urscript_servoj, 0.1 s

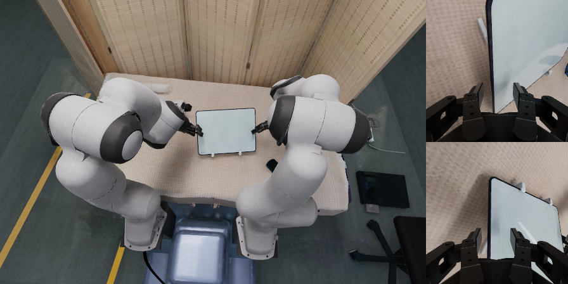R joints -4 9 -10 -142 47 127 53, 420 -246 107, -4 59 -80, -51 68 53, 41. L joints -12 -1 -9 -155 -73 150 14, 377 54 115, 6 -53 -85, -26 -83 50, 42. Camera -169 -47 1103, 46 2 -89, 6 -100 2
servoj([-0.0714, 0.1506, -0.1726, -2.4822, 0.8243, 2.2125, 0.9180]) # right
rq_move(131) # right
servoj([-0.2113, -0.0187, -0.1610, -2.7054, -1.2659, 2.6236, 0.2416]) # left
rq_move(129) # left

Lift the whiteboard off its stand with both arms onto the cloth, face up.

servoj([-0.0666, 0.1659, -0.1646, -2.4845, 0.8483, 2.2309, 0.9084]) # right
rq_move(130) # right
servoj([-0.2191, 0.0099, -0.1681, -2.6908, -1.2969, 2.6387, 0.2653]) # left
